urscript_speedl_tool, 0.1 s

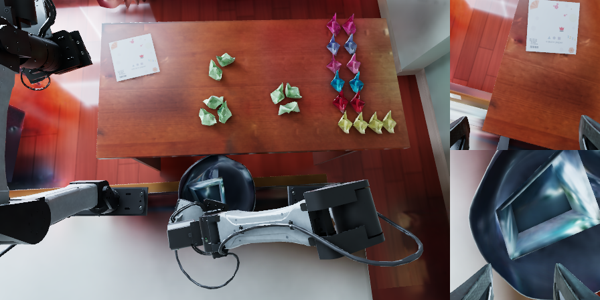R -20 788 -46, -8 99 9, 27 -7 96, 45. L -328 550 299, -9 92 38, 94 -4 33, 80. Camera 867, 3 98 18, 100 -3 0

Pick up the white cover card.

speedl(in_tool([0.043, 0.204, -0.080, 0.15, 0.59, -0.08]), a=5) # right
rq_move(139) # right
speedl(in_tool([-0.016, 0.052, 0.114, 0.26, -0.06, -0.63]), a=5) # left
rq_move(71) # left
